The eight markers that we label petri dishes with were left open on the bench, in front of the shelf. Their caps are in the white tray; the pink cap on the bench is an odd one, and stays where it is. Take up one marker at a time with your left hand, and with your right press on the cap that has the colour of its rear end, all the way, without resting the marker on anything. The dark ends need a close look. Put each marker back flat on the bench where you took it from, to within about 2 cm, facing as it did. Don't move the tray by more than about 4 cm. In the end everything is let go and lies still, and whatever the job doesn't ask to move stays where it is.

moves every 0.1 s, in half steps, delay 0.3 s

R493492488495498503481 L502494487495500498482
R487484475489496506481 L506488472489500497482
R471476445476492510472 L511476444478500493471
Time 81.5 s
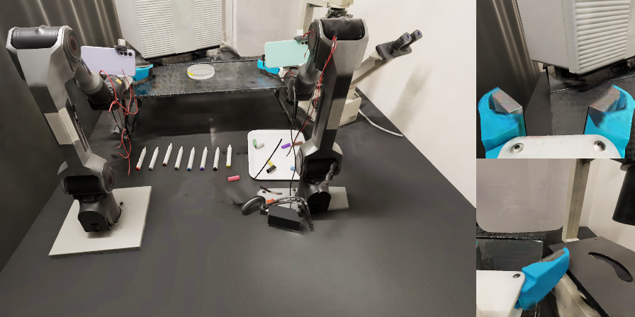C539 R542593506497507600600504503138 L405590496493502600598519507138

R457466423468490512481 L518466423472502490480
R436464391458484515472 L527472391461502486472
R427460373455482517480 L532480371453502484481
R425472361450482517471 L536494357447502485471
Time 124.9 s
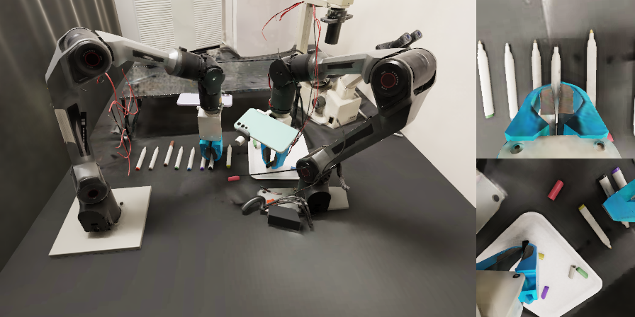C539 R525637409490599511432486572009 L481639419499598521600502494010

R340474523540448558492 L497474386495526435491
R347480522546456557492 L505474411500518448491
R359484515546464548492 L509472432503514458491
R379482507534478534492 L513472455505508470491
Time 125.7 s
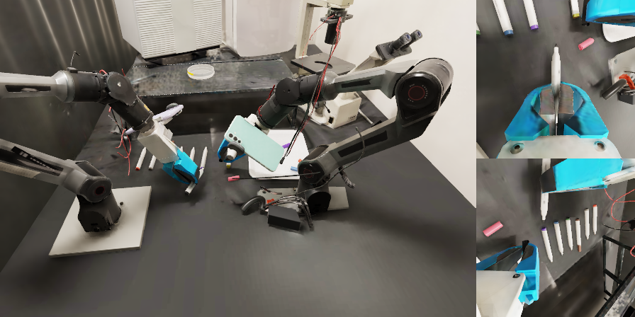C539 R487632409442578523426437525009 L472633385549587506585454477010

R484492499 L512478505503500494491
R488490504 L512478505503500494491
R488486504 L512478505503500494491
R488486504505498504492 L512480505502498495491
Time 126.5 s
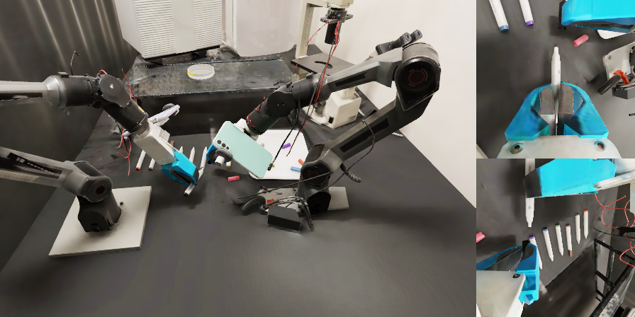C539 R480632408439575525428434523009 L473632384552585507584451476010

R496494502
R497494504
R497496504
hold
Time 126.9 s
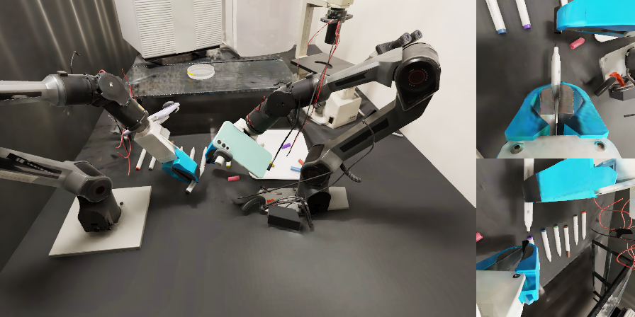C539 R480632408438575525428434521009 L473630384553584508583450476010

hold
hold
hold
R496500493
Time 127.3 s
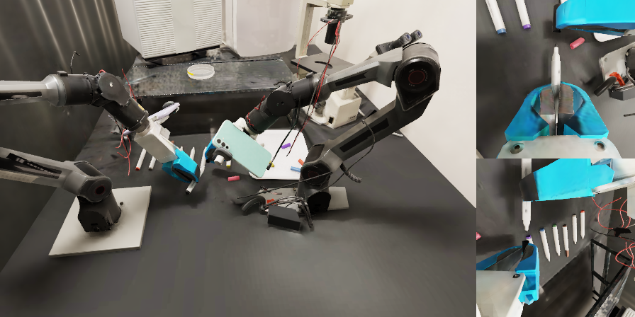C539 R479631408438574525429433521009 L474630384553584508583450476010

R495498487498500501492
R488498468493496504492
R481500451490492503492
R479502443488490504492
R481502442488492502492
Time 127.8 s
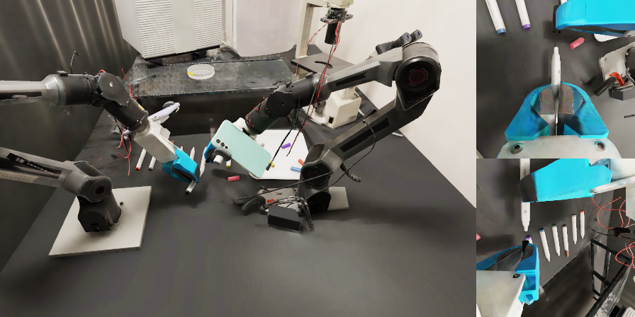C539 R479631407438574525429433522009 L474630384553584507583450476010

R486500451489494501492
R487500455490496503492 L501500506
R492498468495496503492 L504498512
R495498482 L504498512
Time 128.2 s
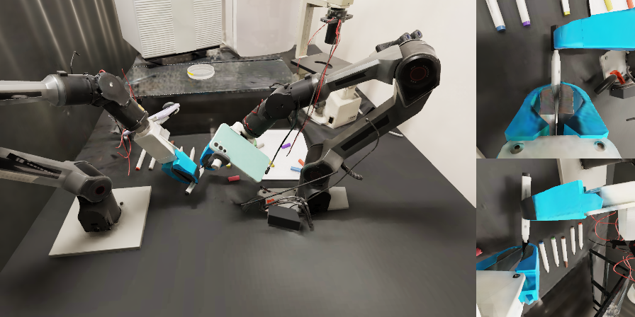C539 R476632400436575518428434523009 L473631383553585506583450476010

R496496488 L502498512
R496496488 L502498512
R496498488 L502498512
R496498488 L503498510
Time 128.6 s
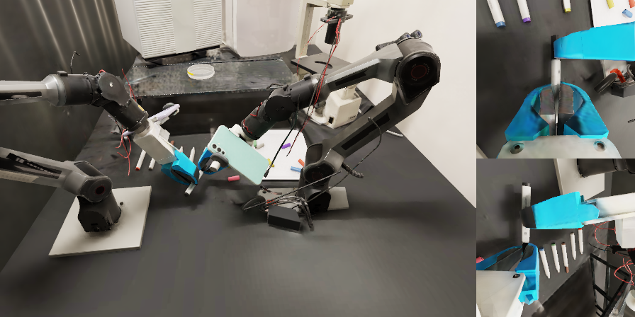C539 R476632397436575516429434524009 L473631382552585505583450477010

R497498490 L504498507
R497498490 L504498507
R498498492 L503496510
R497498495 L503496510
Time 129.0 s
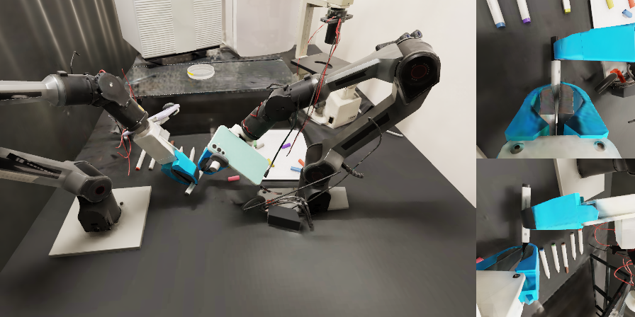C539 R475632397436575516429434524009 L473631382553585505583450476010

R498496496 L504496512
R498496496 L503496510
R498496496 L503496510
R498496496 L503496510
R498498496 L503496510
R496496497 L501496511
R496496497 L501496511
R497496499 L502496512
R497496499 L502496512
R497496499 L502496512
R501496511503502501492 L502496512
R503498523504504500492 L502496512
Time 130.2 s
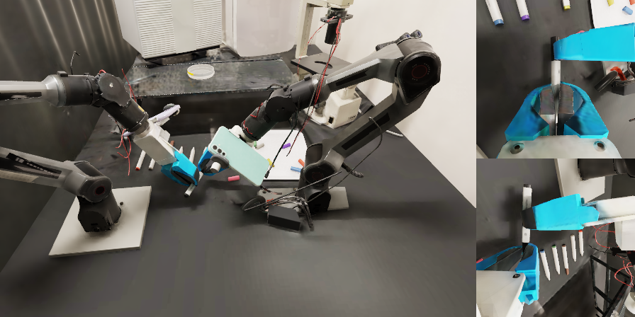C539 R476632396436575515428434524009 L473631382552585505583450476010

R504498520504502500519 L502496512
R503498519503502501519 L502496508
R504500512502502499514
R507504514 L490512467491506505491
R509506518503504496500 L482522453486508507491
R510506519503504496500 L484520456486508507491
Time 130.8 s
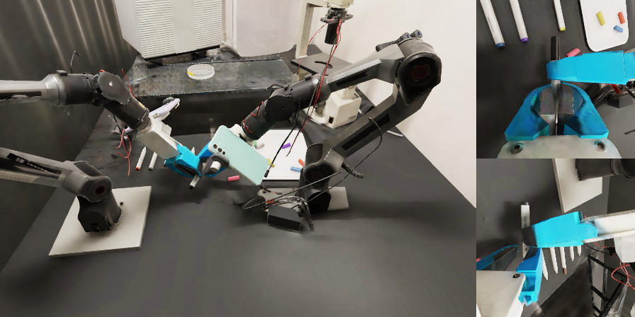C539 R475631396435574515429433522026 L476628389556582513582448475010

R524488512 L488518464489506506491
R538470503 L491514473491504505491
R571468515511488487500 L501508511496498509491
R567482517512486485500 L506502520497496508491
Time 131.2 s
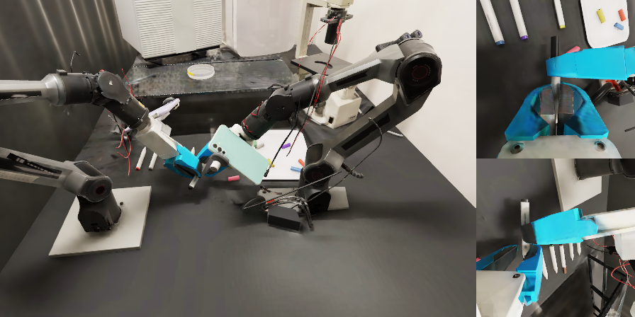C539 R475631397434574516430433523027 L475629387554583510582449475010

R589490523523470475500 L515496546502492512491
R594500529532450463500 L527496594508482537491
R575502522530452466500 L525496586510484531491
R577506525537434458500 L532494617514476544491
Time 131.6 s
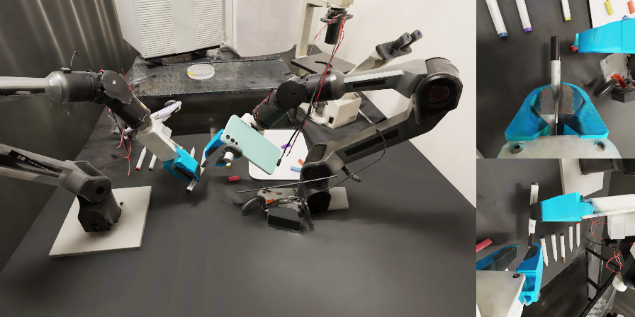C539 R483625401436575518427434516027 L474630386551586507585452476010

R582512532538422448500 L534502629515472555491
R595514543544406438500 L541500652516466566491
R595518543540396434500 L531518637516474552491
R597522544536392431500 L520528611511482535491
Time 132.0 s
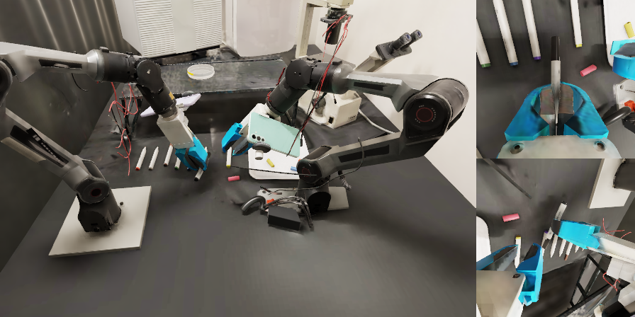C539 R496623407446582518416449481027 L477631400529595513595473484010

R597522544529390431500 L507542562507492517491
R597522544523390432500 L505548531504498507491
R598522546518390434500 L504536516
R602522548516388435500 L505528513
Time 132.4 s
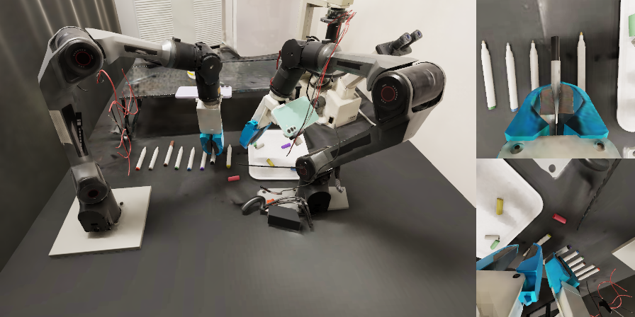C539 R509624416467593516432488428027 L483635420500598521600501495010

R607526550505388436500 L504518512
R611530552496390437500 L503512510
R601534546485408445500 L503508510502500499519
R588538539476426454500 L503506510502500499519
